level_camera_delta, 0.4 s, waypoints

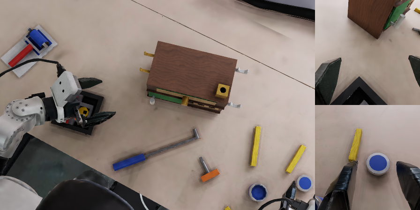R 310 793 -32, 39 50 77, 89 1 -45, 49. L -118 779 169, 88 39 28, 40 -27 -87, 82. Camera 832, 0 98 19, 100 0 0

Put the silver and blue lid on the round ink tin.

R512525514499502500499
